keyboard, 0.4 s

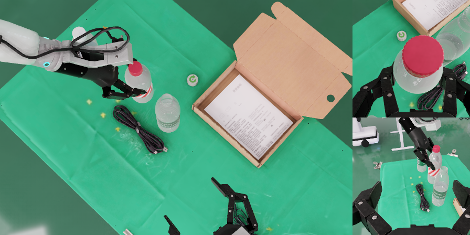R 20 813 58, -60 30 74, 79 4 62, 104. L -85 1007 349, 64 77 7, 10 1 -99, 60. Camera 1181, 0 97 24, 100 0 0

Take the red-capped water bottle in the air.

R> a25 f93 w39 k5 e3 l5 x3 L> a17 r23 s88 e19 x41
